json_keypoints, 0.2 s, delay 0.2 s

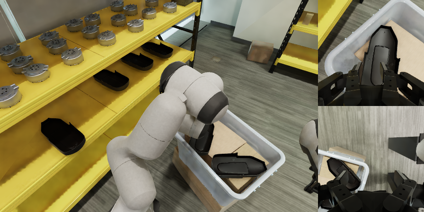R 330 -254 301, -2 2 -100, -100 4 2, 85. L 569 244 20, 44 16 -88, 41 -91 3, 34. Camera -202 -15 959, 57 40 -72, 58 -82 -1
{"right": {"points": [332.6, -255.5, 420.8, 382.1, -255.6, 299.6, 277.3, -251.7, 302.2]}, "left": {"points": [516.3, 224.1, 125.8, 579.8, 219.0, 20.7, 557.7, 268.2, 18.8]}}

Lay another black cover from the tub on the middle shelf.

{"left": {"points": [536.3, 168.7, 93.1, 601.5, 160.6, -10.9, 584.2, 211.7, -11.7]}}
